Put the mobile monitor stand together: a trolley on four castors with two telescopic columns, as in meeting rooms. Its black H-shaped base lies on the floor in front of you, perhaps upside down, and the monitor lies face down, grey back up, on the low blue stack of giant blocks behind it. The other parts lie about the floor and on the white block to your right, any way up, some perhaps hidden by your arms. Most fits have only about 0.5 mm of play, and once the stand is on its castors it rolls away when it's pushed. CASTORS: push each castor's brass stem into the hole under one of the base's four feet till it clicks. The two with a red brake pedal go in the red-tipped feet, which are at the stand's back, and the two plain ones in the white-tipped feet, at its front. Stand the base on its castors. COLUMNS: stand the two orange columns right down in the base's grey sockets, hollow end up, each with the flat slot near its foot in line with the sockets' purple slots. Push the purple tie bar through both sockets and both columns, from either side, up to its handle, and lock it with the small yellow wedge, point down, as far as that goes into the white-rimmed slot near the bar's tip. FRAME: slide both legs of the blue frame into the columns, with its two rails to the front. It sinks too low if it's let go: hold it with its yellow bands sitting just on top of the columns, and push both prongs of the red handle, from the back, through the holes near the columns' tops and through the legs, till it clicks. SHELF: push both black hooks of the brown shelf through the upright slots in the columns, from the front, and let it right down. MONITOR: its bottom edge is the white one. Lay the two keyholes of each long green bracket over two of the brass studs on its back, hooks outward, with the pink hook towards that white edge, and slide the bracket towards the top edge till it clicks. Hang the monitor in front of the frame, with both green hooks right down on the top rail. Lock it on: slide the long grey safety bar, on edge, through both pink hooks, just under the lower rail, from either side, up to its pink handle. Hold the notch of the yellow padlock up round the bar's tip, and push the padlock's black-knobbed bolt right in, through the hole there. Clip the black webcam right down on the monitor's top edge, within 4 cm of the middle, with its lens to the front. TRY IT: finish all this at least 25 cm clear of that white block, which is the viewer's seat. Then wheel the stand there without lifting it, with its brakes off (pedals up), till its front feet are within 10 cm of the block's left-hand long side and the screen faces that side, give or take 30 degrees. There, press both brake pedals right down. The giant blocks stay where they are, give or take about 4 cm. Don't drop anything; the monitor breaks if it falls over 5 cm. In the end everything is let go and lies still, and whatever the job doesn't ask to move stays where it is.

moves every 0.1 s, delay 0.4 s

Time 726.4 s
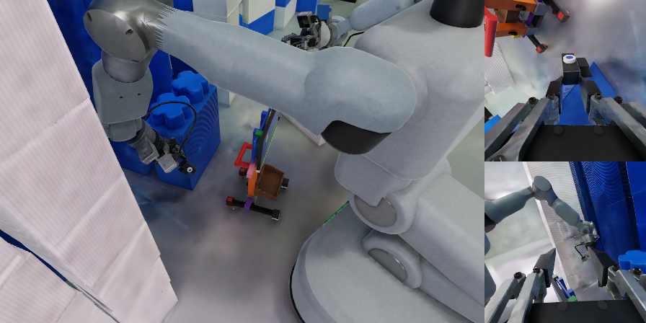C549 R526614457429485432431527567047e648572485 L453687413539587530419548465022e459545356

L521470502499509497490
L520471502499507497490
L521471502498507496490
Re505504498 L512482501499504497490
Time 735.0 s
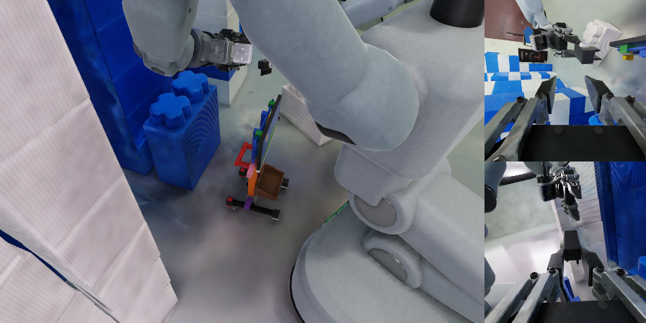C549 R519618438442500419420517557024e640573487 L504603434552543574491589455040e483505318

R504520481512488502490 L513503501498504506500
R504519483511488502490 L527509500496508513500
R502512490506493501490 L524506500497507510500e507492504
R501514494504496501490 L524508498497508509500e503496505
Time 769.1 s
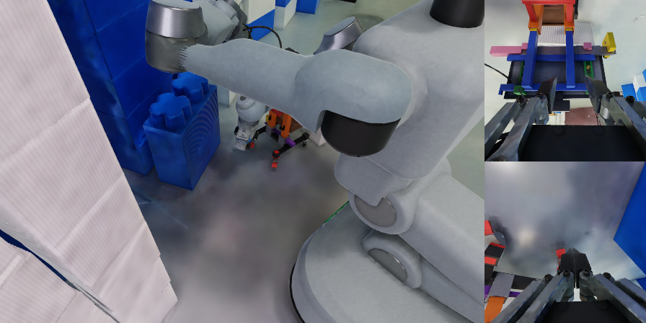C549 R502730473495594535406484529002e582614467 L524650497554573542439500579039e466568380

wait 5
R507496487498496499538
R514493474497491499538
R516491467496488499527
R509493479497492499509
R508493480497493500500e513504504
R512491475497491500500e517505505
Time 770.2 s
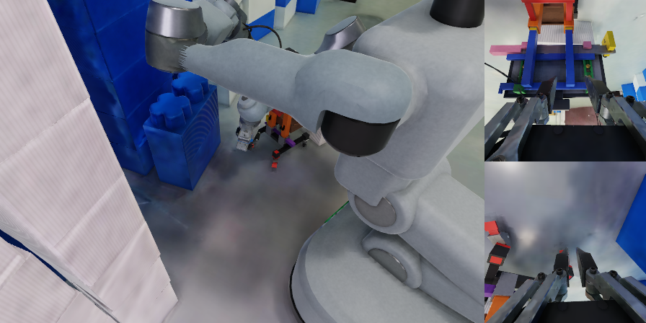C549 R506729469494594532404486524031e584613469 L524650497555573542439500579039e466568380

R516493467495490499500
R508494475497492499500
R507494483498494500500
R506494485498494500500e511506501
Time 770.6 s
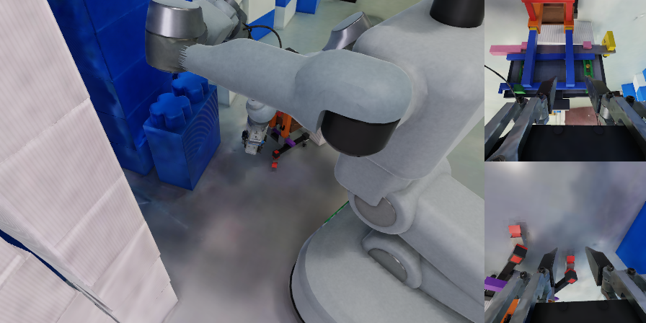C549 R511726460492596528402488514039e589612472 L524650497555573542439500579039e466568380

R507495486498494500500e512508499
R505497484498496500500
R504497488499497500500
R503497491499497500500
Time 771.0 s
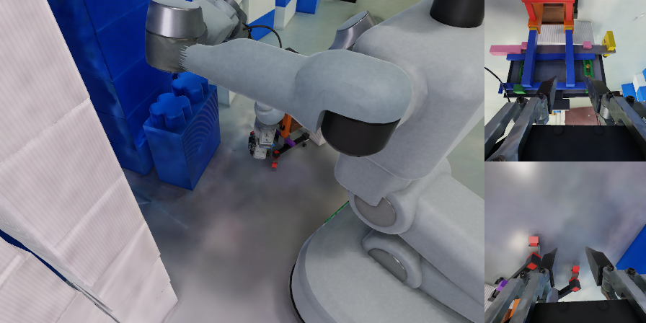C549 R515724452491597523401490504039e593613473 L524650497555573542439500579039e466568380

R503497493499497500500e507507498
R503497494499497500500e508508498
R503498491
R502497492499497500500
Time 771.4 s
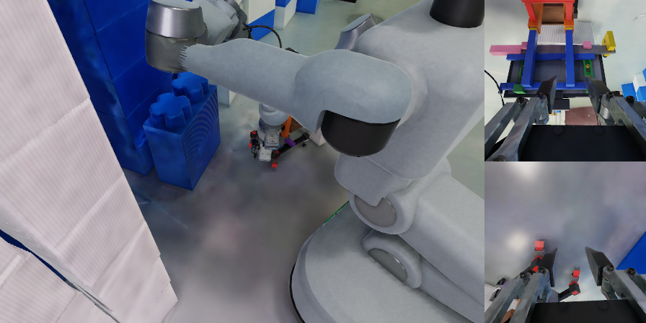C549 R517723447491597520400490500039e596614473 L524650497555573542439500579039e466568380

R500498495
hold
hold
hold
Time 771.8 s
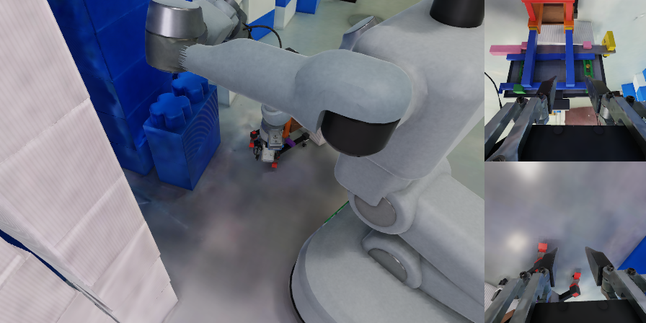C549 R519723445490598519400491497039e598616473 L524650497555573542439500579039e466568380

hold
hold
hold
hold
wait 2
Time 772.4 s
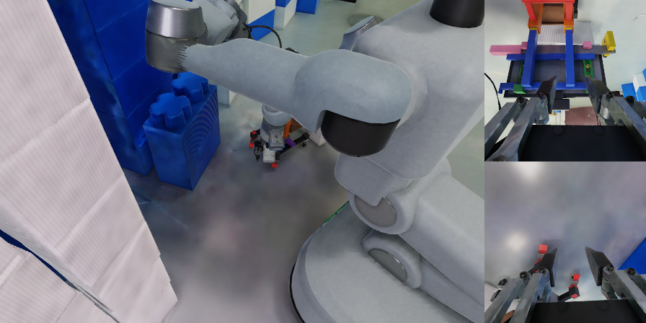C549 R519723444490598518400491496039e598616473 L524650497555573542439500579039e466568380

hold
hold
hold
hold
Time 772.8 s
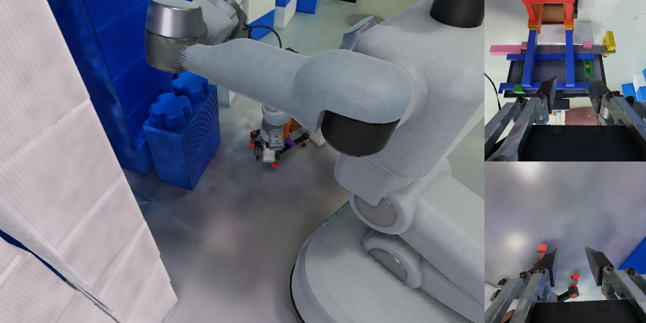C549 R519722444490598518401491496039e598616473 L524650497555573542439500579039e466568380

hold
hold
hold
hold
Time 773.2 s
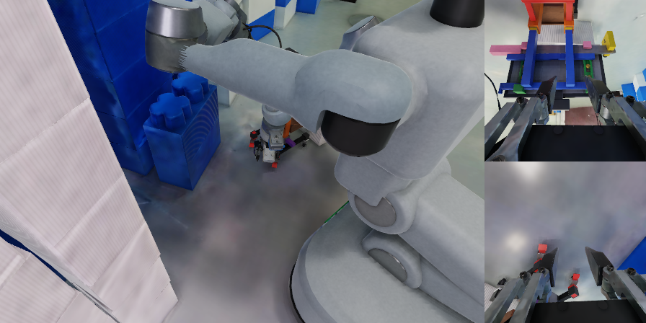C549 R519722444490598518401491496039e598616473 L524650497555573542439500579039e466568380

hold
hold
hold
hold
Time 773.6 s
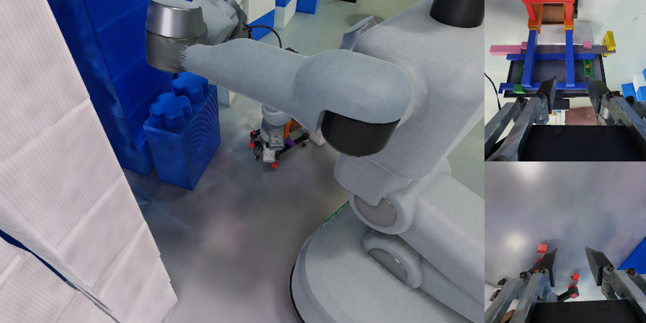C549 R519722444490598518401491496039e598616473 L524650497555573542439500579039e466568380

done
